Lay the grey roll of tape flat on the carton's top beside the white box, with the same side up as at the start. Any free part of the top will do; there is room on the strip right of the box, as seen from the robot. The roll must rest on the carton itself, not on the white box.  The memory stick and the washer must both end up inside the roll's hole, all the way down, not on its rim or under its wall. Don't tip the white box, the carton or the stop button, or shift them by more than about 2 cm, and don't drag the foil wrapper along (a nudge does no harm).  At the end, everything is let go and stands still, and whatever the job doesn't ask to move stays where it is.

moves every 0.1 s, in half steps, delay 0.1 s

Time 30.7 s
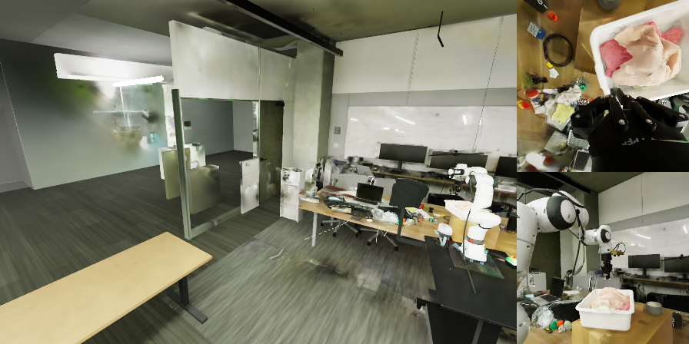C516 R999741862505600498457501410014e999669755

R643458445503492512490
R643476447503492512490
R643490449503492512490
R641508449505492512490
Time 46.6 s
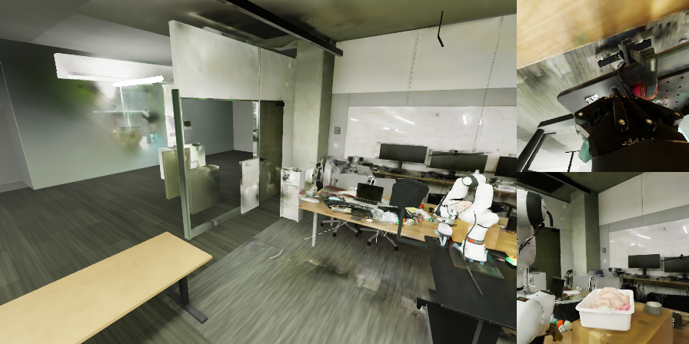C516 R967831779480597485558499418000e979663747

hold
R500500500500500500500
R500500500
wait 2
R498500504
R497500510
R495500514
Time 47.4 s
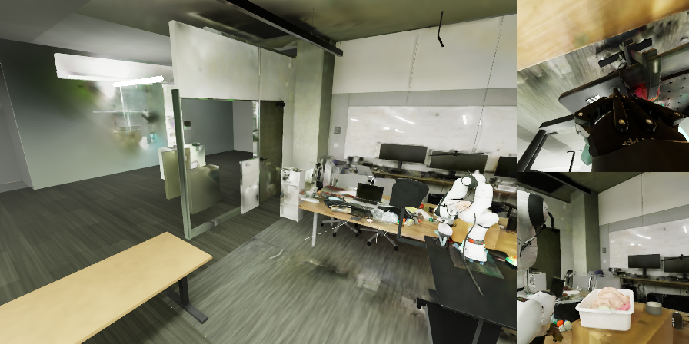C516 R967831779480597486558500418000e980663748

R495500516
R497502516
R497502514
R499502516
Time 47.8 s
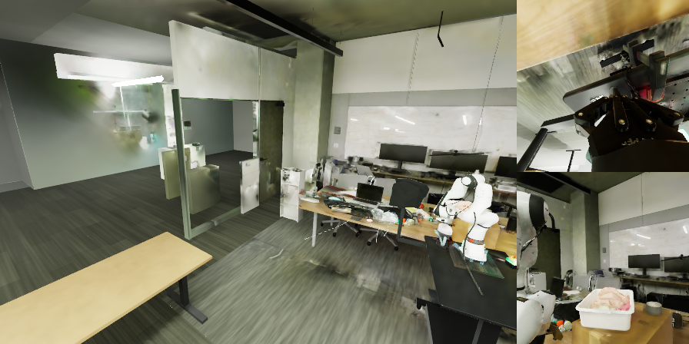C516 R965831782479597486559501419000e980663749

R499502516496506498500
R499500516496506496500
R499500516496508496500
R499498514496508496500
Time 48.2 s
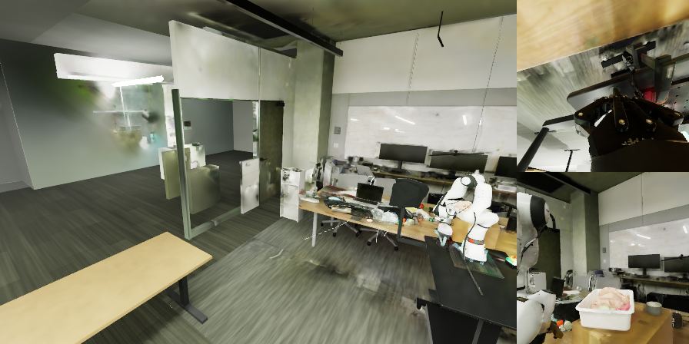C516 R965831785479597487560502420000e980664750

R497498514496508496500
R499498508496508496500e512502505
R500500504494508496500e512500503
R502500500496510496500
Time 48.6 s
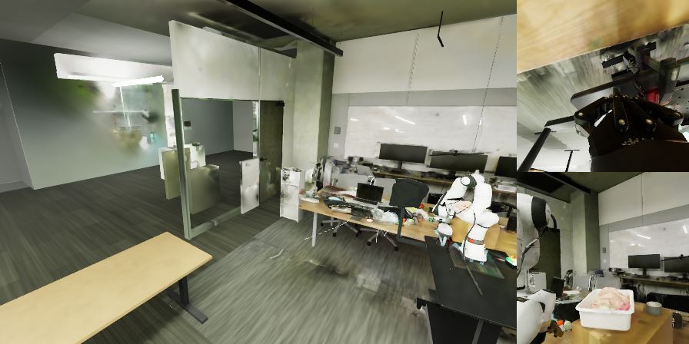C516 R964831787479597486561502420000e981664751

R504502498496510496500
R500500500500500500500
hold
hold
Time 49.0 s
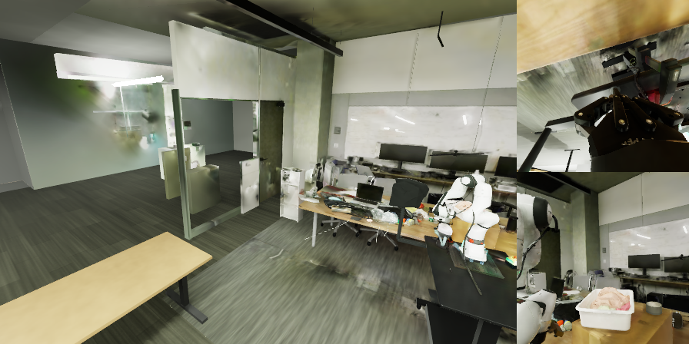C516 R964831787479597486562502421000e982664751

hold
hold
hold
hold
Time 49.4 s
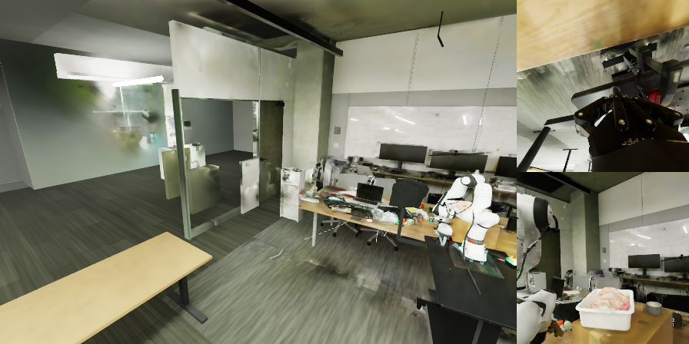C516 R964831787479597486562503422000e982664751

hold
hold
hold
hold
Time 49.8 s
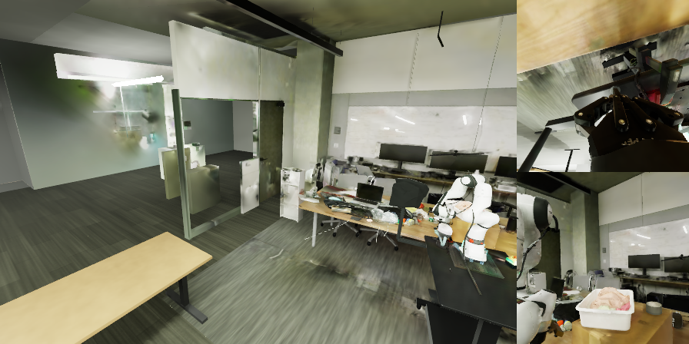C516 R964831787479597486560502420000e982664751

hold
hold
R500492500500498500535
R498484504500498500535
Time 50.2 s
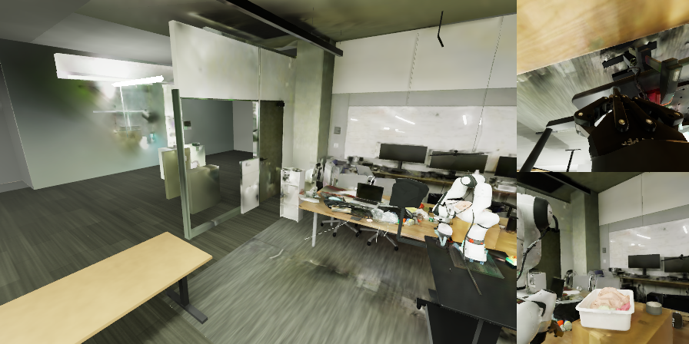C516 R964831787479597487560502420002e982664751

R500482502505504490533
R502480496509508481523
R504482494514510473513
R503484488518510469500
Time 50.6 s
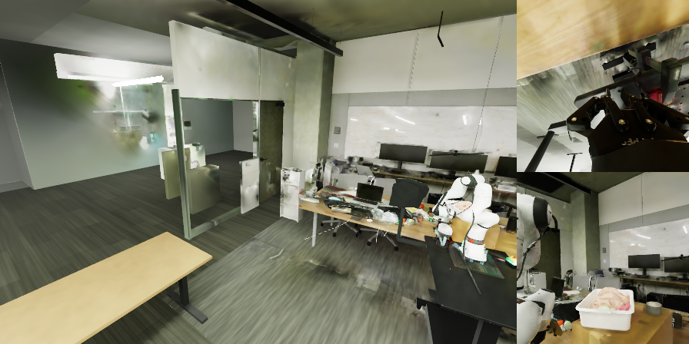C516 R964831789484598489557500418035e981664751

R503484488514506475500
R505482488509502483500
R510482493505502492500
R516482499504502496500
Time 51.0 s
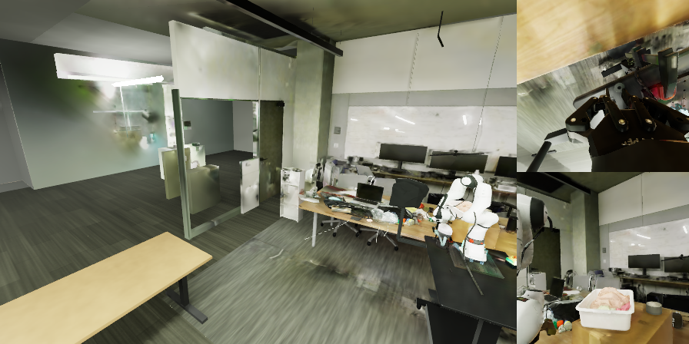C516 R962831787493600494555499416035e978664750

R516484501
R514484499
R510486497
R504490496
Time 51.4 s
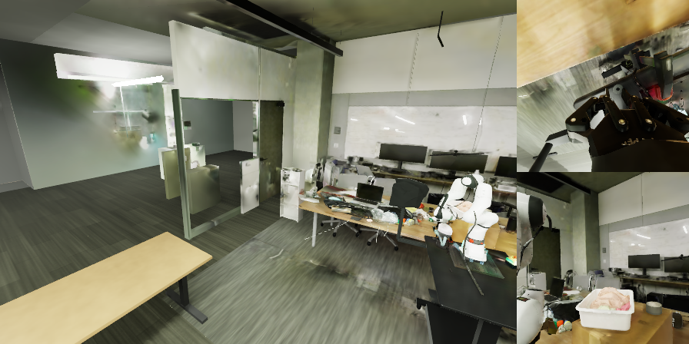C516 R964830788494600495554499416035e978663748

R500492496
R498498496
R498500496
R496502496
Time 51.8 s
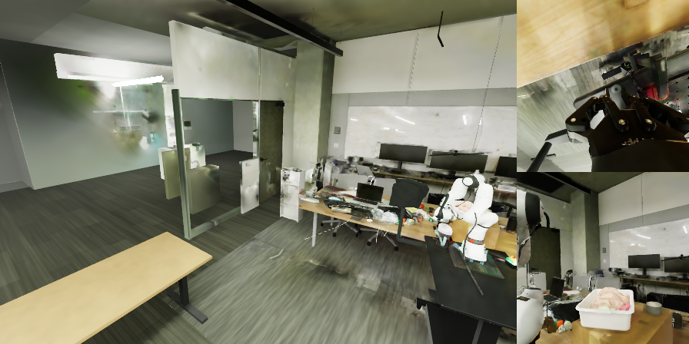C516 R965828787495600497555500416035e977662745

R496504498
R496502500
R496502502
R496502502
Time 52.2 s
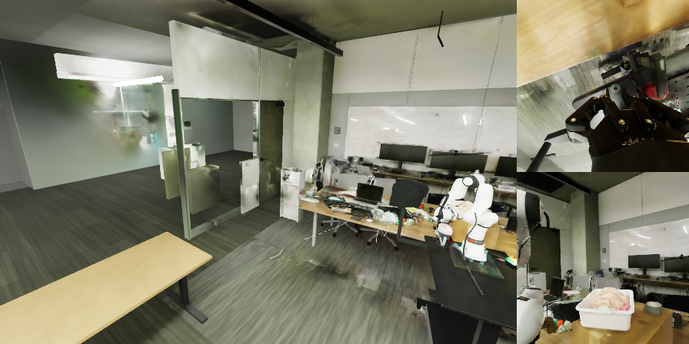C516 R965828787495600496554499416035e977662745

R496502504
R496502504
R496502504
R498502502
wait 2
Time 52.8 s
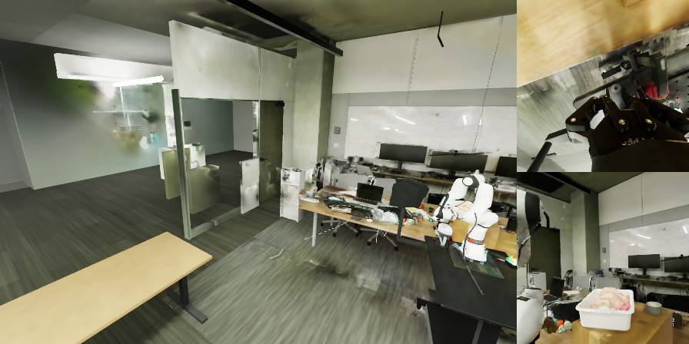C516 R964828787495600496554499416035e977662745

hold
hold
R504504498500488500500
R510506493500480500500
R510508495500478500500
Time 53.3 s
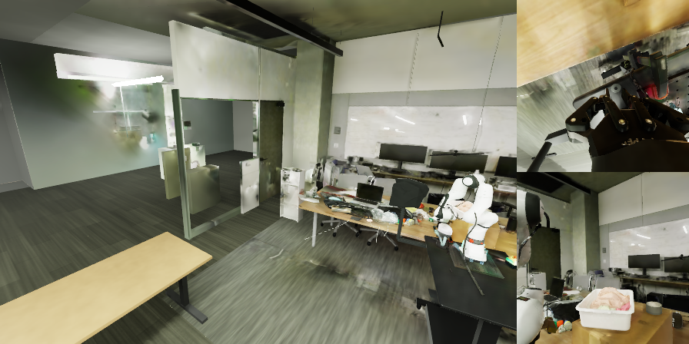C516 R964829787494600495556499417035e977663746

R510512495502480500500
R510510497502486500500
R510508501502490498500
R508504503504494498500
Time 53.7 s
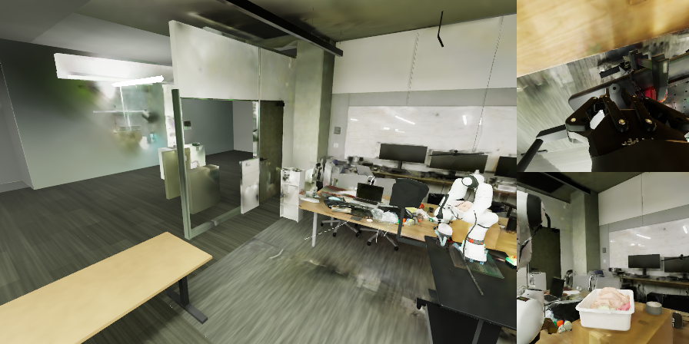C516 R965830785494600494561499421035e978663747

R507502508504494498500
R507502508504494498500
R507502508504494498500
R507502508504496498500
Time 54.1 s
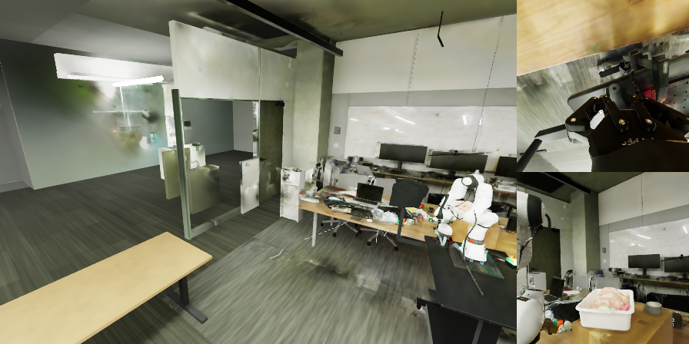C516 R965830786494600494562499422035e978663747

R506502504
R504502500
hold
hold
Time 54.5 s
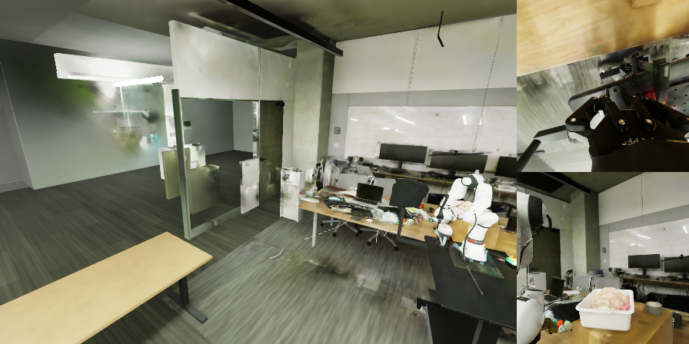C516 R965830786495600495563499422035e978663748

hold
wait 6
R500504502
R500510502
R500514502
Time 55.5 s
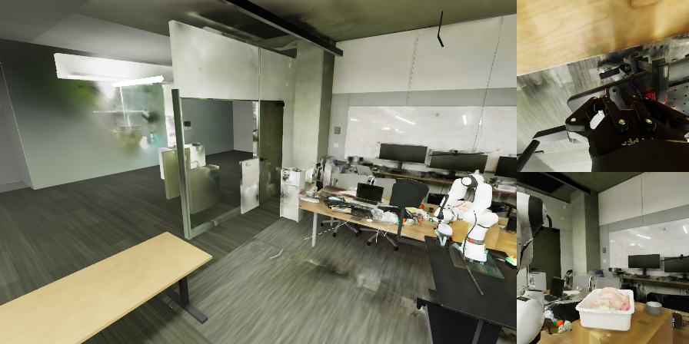C516 R966830786495600495563499423035e978664749

R498516500
R496516500
R496514500
R494512502
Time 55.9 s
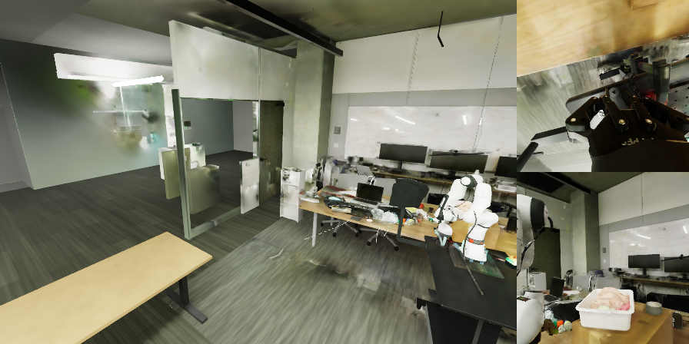C516 R966832786496600496563499422035e978664750

R500500500
hold
R500498500
R500496498
hold
R500490500
R498484502
R496484502500498502500
R494486498500496502500
R494490496
R496492494
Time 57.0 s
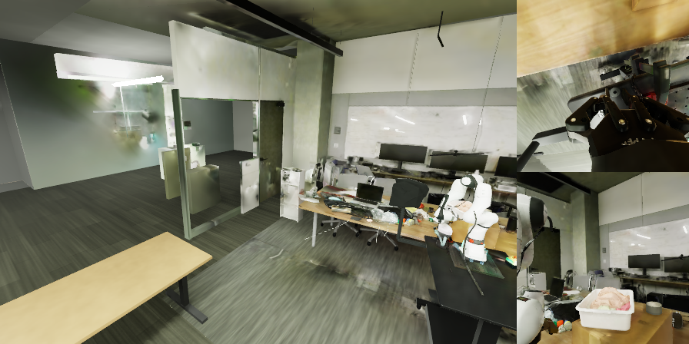C516 R966831787496600497564500423035e978664750

R498492496
R500492496
R500492496
R500492496
R500492496
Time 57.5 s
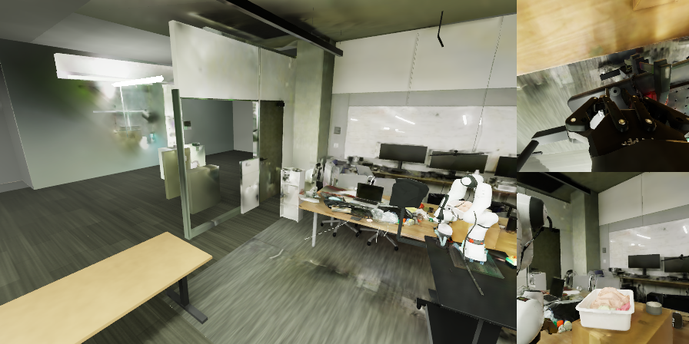C516 R966831786496600497564500424035e978664749

R498494496
R498496498
hold
hold
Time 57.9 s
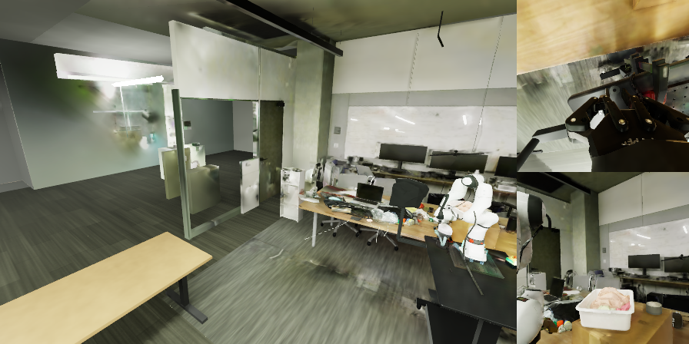C516 R965830786495600496565500424035e978663748

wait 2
R500508500
R500514502
R500516502
R498520502
R500520504
R501520508
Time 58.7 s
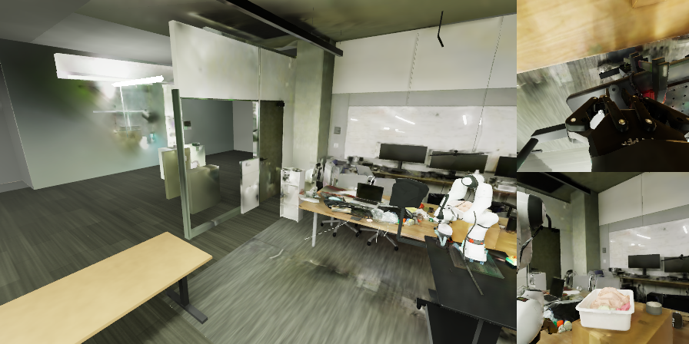C516 R965830785495600495565499424035e978663748

R501518510
R501516514
R499514514
R499512516
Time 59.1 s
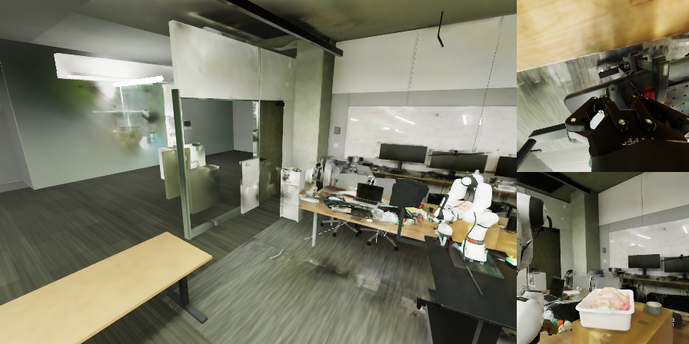C516 R965831784495600494565499424035e978664749

R499512516
R499512514
R499510508
R500500500
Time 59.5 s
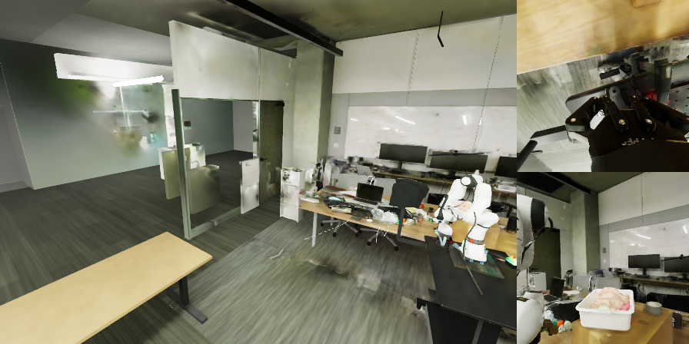C516 R966832786495600496564500424035e978664751

hold
R500498500
R500496498
R500494498
R500492498
R500492498
R498492496
R498492496
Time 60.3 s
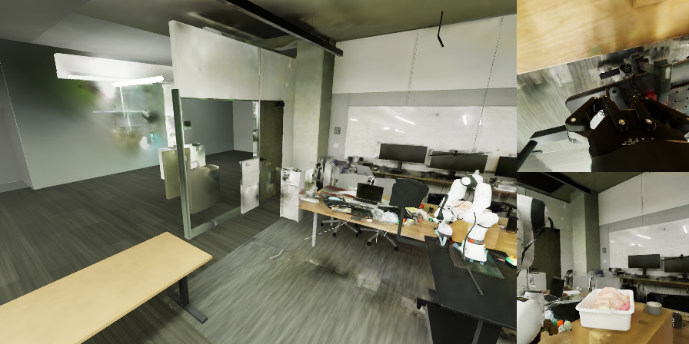C516 R966832786495600496565500424035e978664751

R498492496
R498486498
R500480500
R500482500
